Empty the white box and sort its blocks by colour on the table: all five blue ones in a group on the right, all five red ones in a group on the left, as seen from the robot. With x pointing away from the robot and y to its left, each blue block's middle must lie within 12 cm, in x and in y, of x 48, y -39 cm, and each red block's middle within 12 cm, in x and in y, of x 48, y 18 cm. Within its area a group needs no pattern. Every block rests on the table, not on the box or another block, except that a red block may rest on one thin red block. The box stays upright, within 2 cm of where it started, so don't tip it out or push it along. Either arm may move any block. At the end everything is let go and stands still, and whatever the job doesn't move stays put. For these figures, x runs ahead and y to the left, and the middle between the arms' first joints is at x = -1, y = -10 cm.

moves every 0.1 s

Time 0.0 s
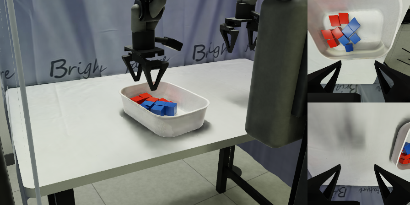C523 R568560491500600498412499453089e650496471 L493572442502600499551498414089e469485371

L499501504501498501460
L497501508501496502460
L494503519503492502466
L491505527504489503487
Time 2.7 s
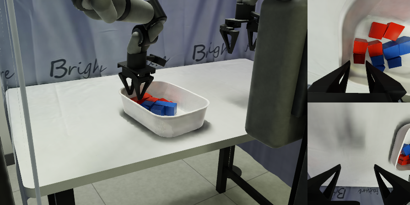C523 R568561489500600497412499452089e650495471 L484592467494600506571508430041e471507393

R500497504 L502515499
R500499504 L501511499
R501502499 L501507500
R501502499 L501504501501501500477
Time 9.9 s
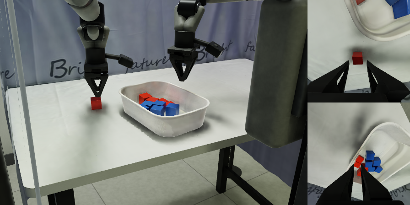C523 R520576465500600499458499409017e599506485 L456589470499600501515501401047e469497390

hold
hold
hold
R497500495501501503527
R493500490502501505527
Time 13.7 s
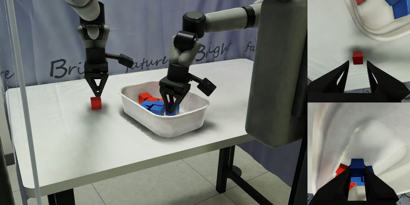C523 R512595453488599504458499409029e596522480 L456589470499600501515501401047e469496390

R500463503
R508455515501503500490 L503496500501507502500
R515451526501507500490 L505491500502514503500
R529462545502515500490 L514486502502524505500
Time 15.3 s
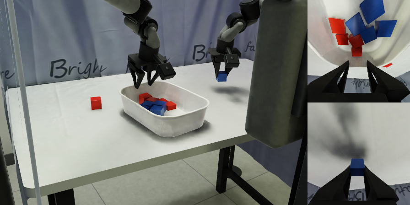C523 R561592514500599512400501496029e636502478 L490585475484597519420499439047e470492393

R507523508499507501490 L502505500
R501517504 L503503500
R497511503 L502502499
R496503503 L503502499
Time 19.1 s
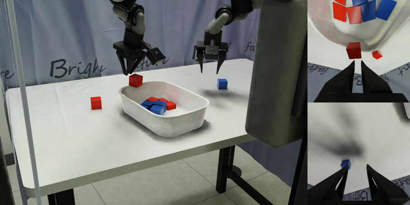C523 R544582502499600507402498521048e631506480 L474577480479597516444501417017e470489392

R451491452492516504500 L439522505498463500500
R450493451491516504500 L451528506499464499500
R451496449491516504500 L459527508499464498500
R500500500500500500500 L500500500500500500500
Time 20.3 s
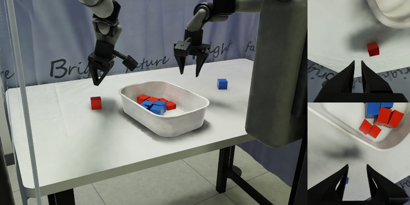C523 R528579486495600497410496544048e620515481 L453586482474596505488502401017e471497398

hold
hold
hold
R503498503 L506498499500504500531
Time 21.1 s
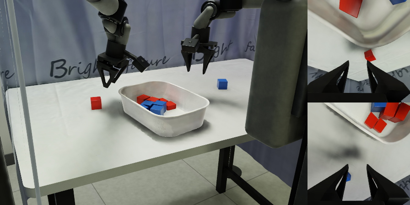C523 R535577490495600497410497543048e626510481 L466584478478597507464499407048e470494394

R526496519 L552483489502524501500
R517502511 L555486488501523500500
R508504506 L550489490501521500500
R501504501 L531502494502512501500
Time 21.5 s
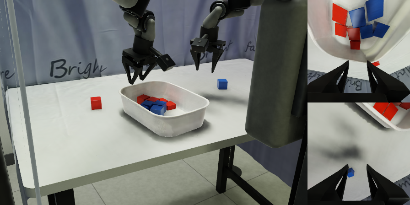C523 R541578494496600498410497543048e630506480 L487580473482597514438499422048e470489391

L519514497502506500500
L506517500
L502516500
Re498494501 L499508503
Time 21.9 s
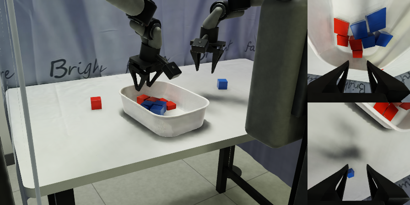C523 R541579494496600498410497543048e630506480 L490585472482597514435500424048e470491391

Re498494501 L498503503
R500498501 L498500503
L498500503
L498500503
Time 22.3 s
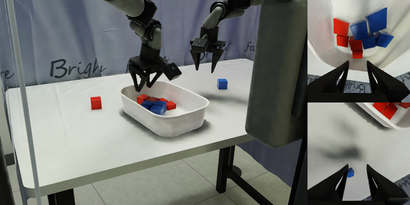C523 R541579494495600498410497543048e630505480 L490586472482597515435500424048e470491391

L498500503
L498500502
hold
hold
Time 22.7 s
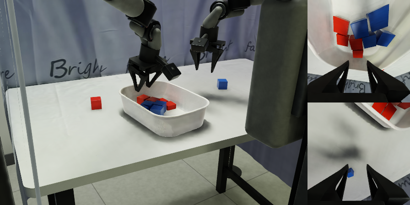C523 R541578494495600498410497543048e630504480 L490586472482597516435500424048e470492392

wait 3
L500505501
L499509503500501500500
L500516501
L501521500
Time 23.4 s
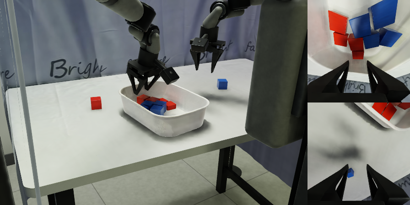C523 R541578494495600498410497543048e630504480 L489590474481597516435500424048e471494393

L503520498
L504518498
L502511500
L501507500
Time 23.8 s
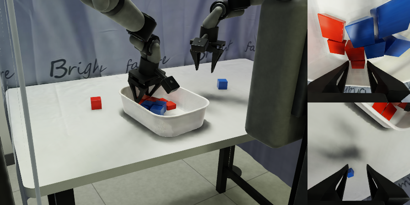C523 R541578494495600498410497543048e630504480 L489596473482597516435500424048e471497395

L501503500500500500471
L500502500499500500471
L501502500499500500483
L500501499499500500490
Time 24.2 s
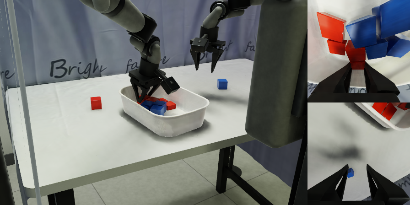C523 R541578494495600498410497543048e630504480 L489596474482597516434500424029e471498395

L500501498500500500490
L500501498500500500490
L501496498
L502490499
L500476499
L500464499
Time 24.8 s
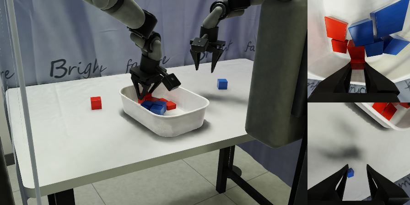C523 R541578494495600498410497543048e630504480 L490592473482597516434500425029e471495394

L491450502500497501490
L485444504500495500490
R496500497500501500500 L460459511501484501490
R492499494499502500500 L441481514500473501490
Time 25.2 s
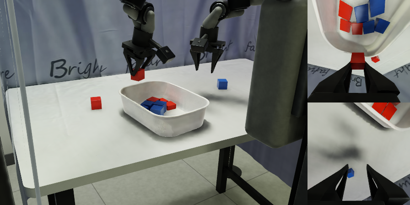C523 R540578494495600498410497544048e629505480 L481574477480597514446501416029e470487391

R483498486498506501500 L432508511499463501490
R476498480497508502500 L438521509499461500490
R466499470496509503500 L452527511499462498490
R458497463495510503500e463519505 L458528511500461498490
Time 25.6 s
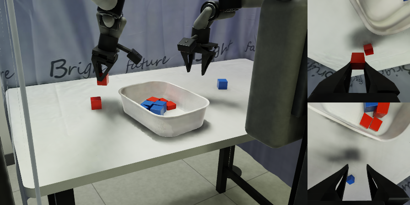C523 R531579486492600494418497557048e621510482 L454582480475597501499500400029e471495397

R452498457495510503500e454521503 L468528509500463499490
R448496458495510504500 L476529507500466498490
R446495457495510504500 L490527507500478498490
R447497457496510504500 L496524505500488498490
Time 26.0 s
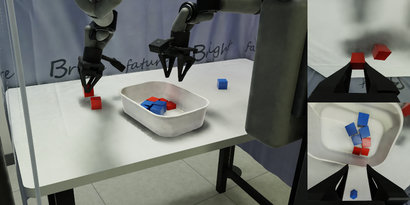C523 R512578470488599489428499569048e602519481 L444593482478597491538500408029e475505407

R448499455495510503500 L500517503500495499490
R448499455495510504500 L500510503
R453500461497508504500 L499503503
R460503464498505503500 L497499503
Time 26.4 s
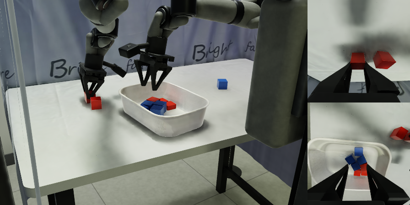C523 R494579454483597485438501578048e583527474 L445597483479597489541499409029e476508409

R474511477499503502500 L498499501
R485517487 L498499501
R495517496 L498499501
R499514499 L498499501
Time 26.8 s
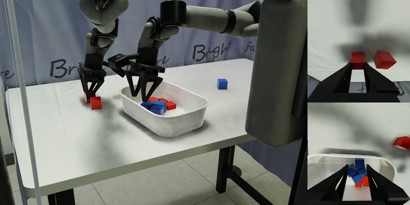C523 R489585449482597484439502579048e577531469 L445597483479597490541499409029e476508409

R498506500 L499499501
R499502501
R498500501
R498499501
R498499501
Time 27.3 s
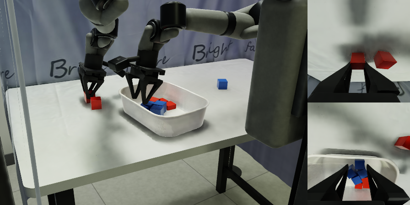C523 R489586450482597485439502579048e577532469 L444597483479597490541500409029e476508409

R498499501
hold
hold
R498503501 L499499500500501500520
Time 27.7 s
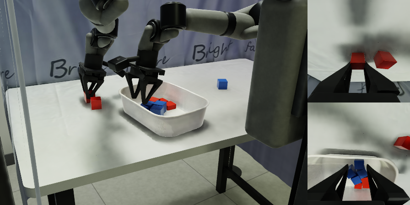C523 R488587450482597485439501579048e577532469 L444597483478597490541500409031e476508409

R497507502500499500500 L500499500500501500520
R498515503 L500499500500500500515
R499519502
R500518501 L501497500
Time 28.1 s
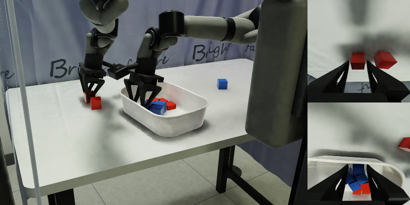C523 R488593450483597485438501578048e577535467 L444597483478597490541500409047e476508409

R500515500 L501494500
R499509501 L501489498
R499506501 L500484498
R499503502500500500469 L499480493
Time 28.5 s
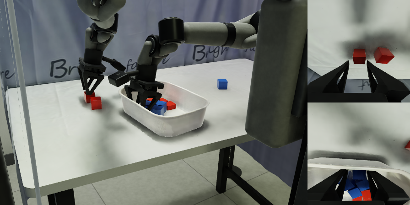C523 R488597449483597485438501578042e578537466 L444592484478597492540501409047e475506408

R499502502500500500469 L499479491
R499500502500500500482 L497476487
R499500502500501500489 L496474485
R500500502500501500489 L495477483
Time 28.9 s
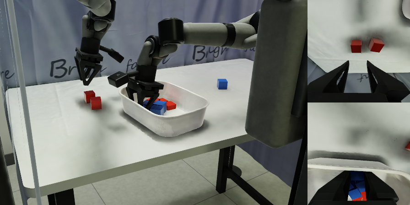C523 R488597450483597485437501578029e578537465 L443583480478597492540501408047e472499403

R500500502500501500489 L495481484
R500494501 L497488485
R500488501 L499492487
R503476505 L500498489
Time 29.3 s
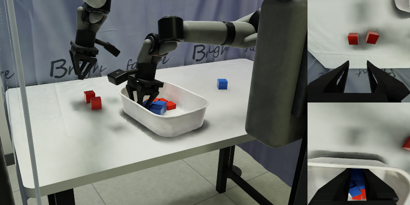C523 R488594450482597485438501579029e578535467 L441578476477597492541502409047e471495398

R507466508 L501502491
R519465523 L502504494
R531469536 L504503496
R542480551 L504502497
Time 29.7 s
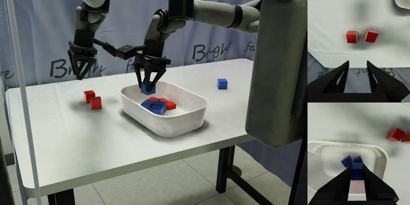C523 R494580460480597485438499578029e586528474 L440578475477597491541501409047e470495397

R546487554 L504502497
R549495554 L503503497
R549498553 L503502497
R549502552 L502501498
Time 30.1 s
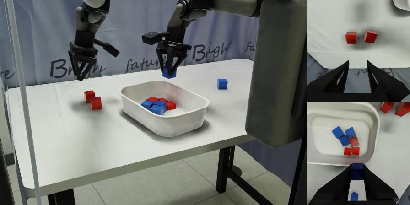C523 R511576482480597487438498578029e605522481 L441578475478597491541501409047e470495397

R549507549 L502501498
R550511548498500498490
R549512548
R548515548
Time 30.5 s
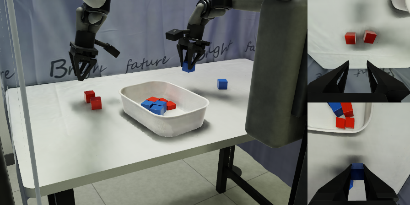C523 R528578503480597486437498578029e621519480 L441578474478597491541500409047e470495397

R548518548
R544521544
R539521540
R531522531
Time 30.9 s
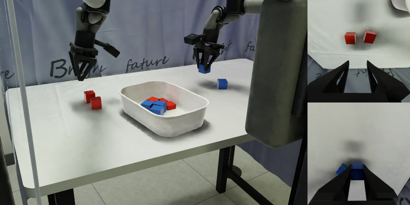C523 R545586521482597486437500578029e628518479 L441578474478597490541500409047e470495397

R525523526
R515524515
R509524508
R499518500
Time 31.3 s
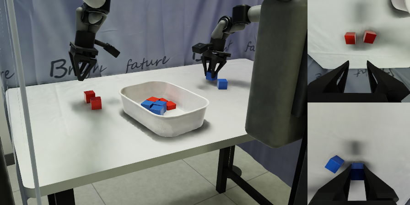C523 R552595527482597484438501579029e628520478 L441578474478597490541500409047e470495397

R497512499
R499505501
hold
hold
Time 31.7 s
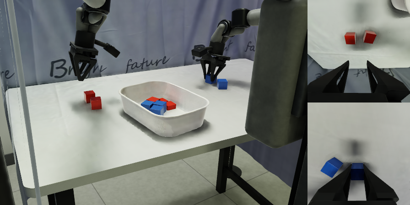C523 R551597527482597484438501578029e627522478 L441578474478597490541500409047e470495397

hold
hold
R499499500500500500520
R499499500500500500520
R500499500500500500515
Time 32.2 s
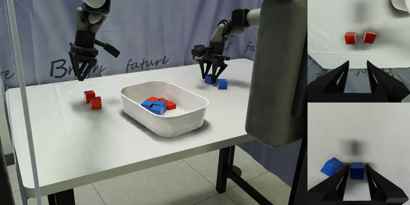C523 R551597527482597484438501578047e627522478 L441578474478597490541500409047e470495397

hold
R500494500
R500488500
R493482490
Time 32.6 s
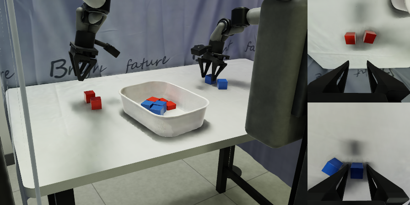C523 R550595527481597485438500578047e628521478 L441578474478597490541500409047e470495397

R489479481499498500500
R479480465499494500500
R474485453498492499500
R470486446499489499500
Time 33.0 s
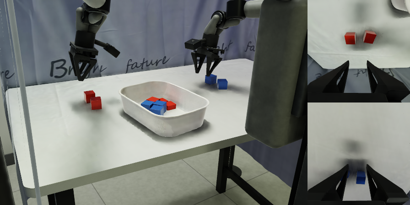C523 R542588513483597483432501573047e628519478 L441578474478597490541500409047e470495397

R469485448500488500500
R464484445500486501500
R464485444500487500500
R463486444500487500500
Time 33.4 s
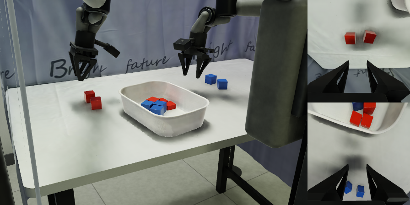C523 R528583492486597481420501560047e622520480 L441578474478597490541500409047e470495397

R462486444499487500500
R463488444499486500500
R463488443500486501500e461495505
R463491443500487501500e458493504
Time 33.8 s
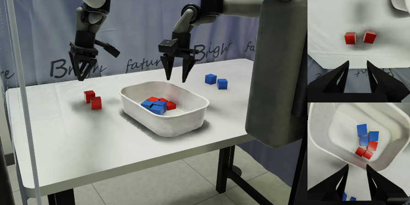C523 R514579469490597478410501544047e608521481 L441578474478597490541500409047e470495397

R463492447500489500500
R467497451500491500500
R472501453500492500500
R483512470500496500500e474501494
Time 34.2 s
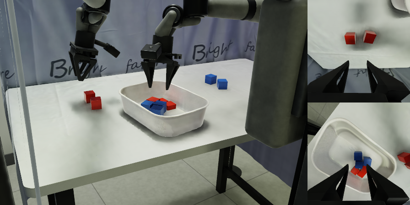C523 R501579451492597477406500533047e594522479 L441578474478597490541500409047e470495397

R491521484e484502495
R499520495
R502516496
R502509495
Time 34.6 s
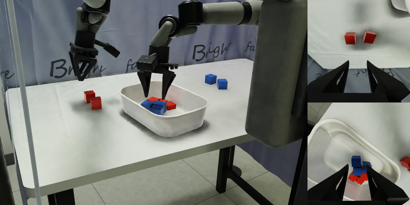C523 R500585450492597478406500534047e590523478 L441578474478597490541500409047e470495397

R502505496
R501502496
R502502496
R502501496
R502501497
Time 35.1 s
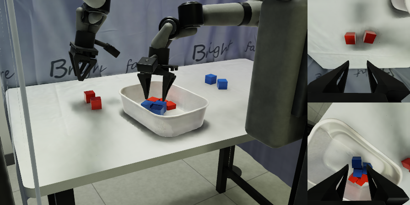C523 R500586449492597478406500533047e590523478 L441578474478597490541500409047e470495397

R501501499
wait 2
R501505499
R501509498
R502517499
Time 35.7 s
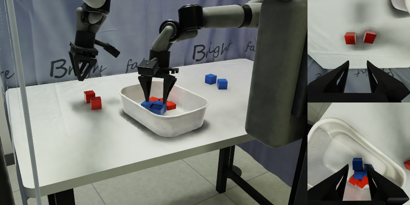C523 R500588448493597477406501533047e590524478 L441578474478597490541500409047e470495397

R500521499
R500520500
R499516500
R498509501
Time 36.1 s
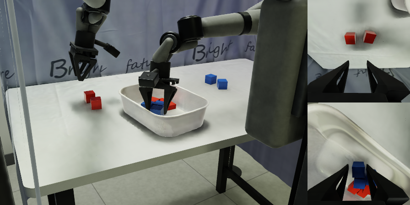C523 R501595448493597476406501533047e590527476 L441578474478597490541500409047e470495397

R498506501
R499503501500500500470
R499502501501500500470
R499501502501500500483
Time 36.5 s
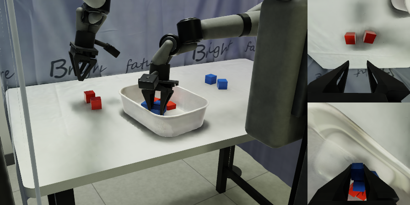C523 R500596448493597476406501533030e590528476 L441578474478597490541500409047e470495397

R500501502501500500489
R500501503501500500489
R500501503501500500489
R500495502
R500489502
R500475502
R499463501
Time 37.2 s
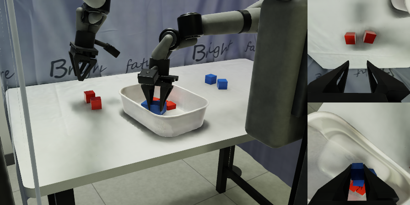C523 R500591447493597478405500532030e591526477 L441578474478597490541500409047e470495397

R510460512
R520461523
R537475540
R546487547
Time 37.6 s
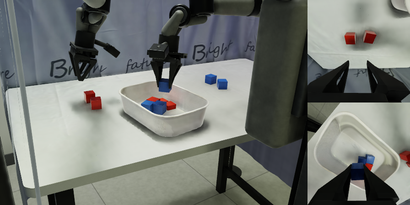C523 R509578457492597477405499531029e601517482 L441578474478597490541500409047e470495397

R553495552e556471508
R552496552e553470503
R549495552
R549496551
